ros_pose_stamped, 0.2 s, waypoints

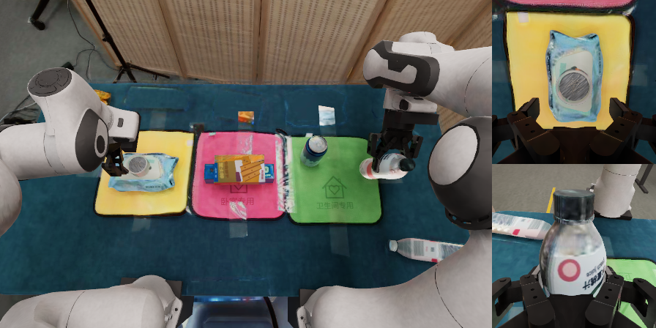R 383 -384 150, -80 1 -60, -4 100 8, 62. L 374 328 159, 0 0 -100, -100 -5 0, 85. Camera 103 -10 880, 34 2 -94, 6 -100 0
right_pose: {position: {x: 0.3827, y: -0.3845, z: 0.1502}, orientation: {x: 0.037, y: -0.893, z: -0.026, w: 0.448}}
right_gripper: {position: 0.0618}
left_pose: {position: {x: 0.3737, y: 0.3275, z: 0.1589}, orientation: {x: -0.726, y: 0.688, z: 0.002, w: 0.000}}
left_gripper: {position: 0.0850}

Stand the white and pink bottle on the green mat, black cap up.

right_pose: {position: {x: 0.3618, y: -0.3617, z: 0.1591}, orientation: {x: -0.006, y: -0.838, z: -0.018, w: 0.546}}
right_gripper: {position: 0.0222}
left_pose: {position: {x: 0.3738, y: 0.3275, z: 0.1588}, orientation: {x: -0.726, y: 0.688, z: 0.002, w: 0.000}}
